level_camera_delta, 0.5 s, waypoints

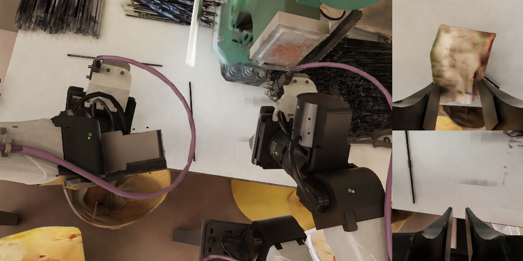R 269 595 156, -3 80 60, 100 -1 5, 17. L -22 639 187, 1 69 73, 99 7 -8, 51. Camera 703, 23 94 26, 97 -24 0

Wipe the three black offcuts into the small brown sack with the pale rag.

R500500500500500500501 L532495553503531493460
